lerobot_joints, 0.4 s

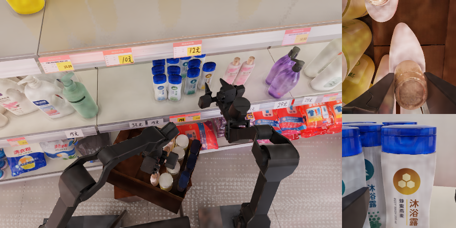R joints -1 121 50 70 -16 0, 526 -271 111, 97 26 -3, 26 -97 -1, 64. L joints -50 136 93 -49 0 156, 275 -12 -71, -2 3 -100, 43 90 2, 17. Camera 56 -58 781, 45 -3 -89, -6 -100 1
{"right_j1.pos": -1.0, "right_j2.pos": 121.4, "right_j3.pos": 49.6, "right_j4.pos": 70.0, "right_j5.pos": -15.8, "right_j6.pos": 0.3, "right_grip.pos": 74, "left_j1.pos": -49.7, "left_j2.pos": 135.9, "left_j3.pos": 93.3, "left_j4.pos": -49.4, "left_j5.pos": -0.2, "left_j6.pos": 155.8, "left_grip.pos": 20}

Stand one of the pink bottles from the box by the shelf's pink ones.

{"right_j1.pos": -2.1, "right_j2.pos": 115.6, "right_j3.pos": 39.2, "right_j4.pos": 74.5, "right_j5.pos": -17.1, "right_j6.pos": 0.2, "right_grip.pos": 80, "left_j1.pos": -48.7, "left_j2.pos": 128.0, "left_j3.pos": 105.4, "left_j4.pos": -69.2, "left_j5.pos": 0.9, "left_j6.pos": 152.1, "left_grip.pos": 10}
